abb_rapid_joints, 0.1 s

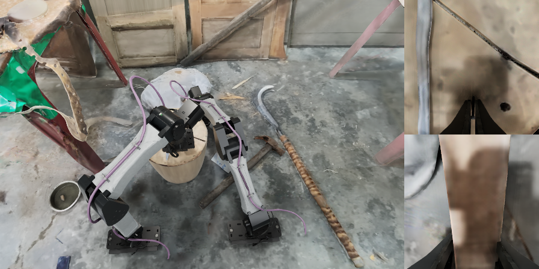R joints 19 147 125 -54 -7 4, 512 -31 17, 18 19 -96, 28 -95 -13, 35. L joints -45 96 106 -88 -12 -47, 257 27 272, 29 1 -96, 7 -100 1, 4. Camera -127 -43 968, 52 -1 -85, -6 -100 -2
T_ROB_R: MoveAbsJ [18.8,147.3,125.3,-54.5,-6.9,4.2], vmax, fine, tool0;
T_ROB_R: g_MoveTo 35.3;
T_ROB_L: MoveAbsJ [-44.6,95.9,105.9,-88.3,-12.0,-47.2], vmax, fine, tool0;
T_ROB_L: g_MoveTo 3.5;

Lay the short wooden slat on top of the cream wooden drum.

T_ROB_R: MoveAbsJ [19.0,147.6,126.3,-55.4,-6.6,4.3], vmax, fine, tool0;
T_ROB_R: g_MoveTo 0.0;
T_ROB_L: MoveAbsJ [-44.7,96.6,106.0,-88.3,-12.2,-47.3], vmax, fine, tool0;
T_ROB_L: g_MoveTo 0.0;
